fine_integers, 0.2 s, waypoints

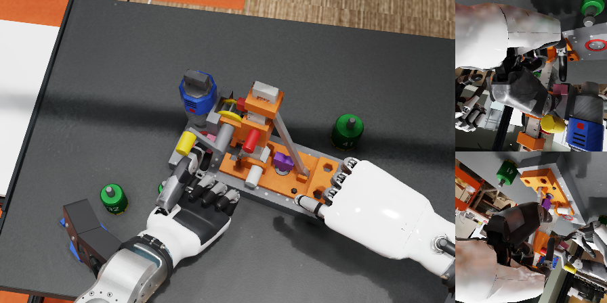R 313 -99 130, 32 56 -76, 14 77 62, 29, tips 11 82 183, 0 126 183, -11 82 116, -28 85 117, -46 87 119. L 384 35 113, 95 -22 21, -18 13 97, 23, tips 6 -83 183, -4 -123 180, -16 -84 118, -33 -83 117, -51 -87 118. Camera 93 -33 765, 40 6 -91, 14 -99 0
31326,-9865,13014,3447,27009,9190,2895,1053,8245,18299,-26,12644,18258,-1070,8224,11621,-2805,8462,11692,-4596,8692,11882,38380,3489,11341,10866,9445,10430,2250,575,-8252,18326,-413,-12333,17957,-1566,-8355,11808,-3297,-8312,11657,-5078,-8673,11769

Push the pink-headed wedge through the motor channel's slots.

31332,-9874,13008,3435,27008,9182,3477,1052,8264,18294,-26,12639,18257,-1069,8224,11621,-2805,8462,11690,-4596,8692,11882,38500,3512,11528,10767,9456,10422,1926,574,-8299,18310,-413,-12383,17973,-1563,-8358,11792,-3297,-8312,11655,-5077,-8674,11768
